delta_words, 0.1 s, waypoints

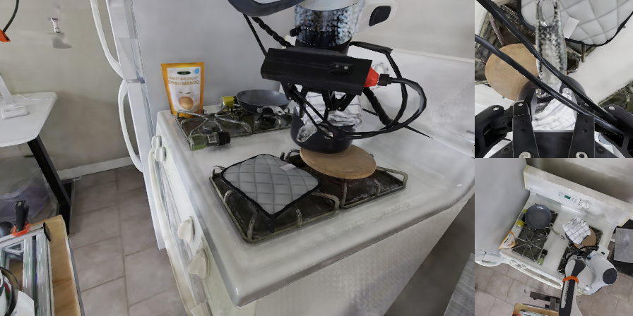R 163 166 450, 21 89 40, -86 -2 50, 44. Camera 343, 2 52 85, 100 -4 0

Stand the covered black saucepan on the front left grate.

R right 7 up 4 away 1 tipaway 1 tipright 1 open 1
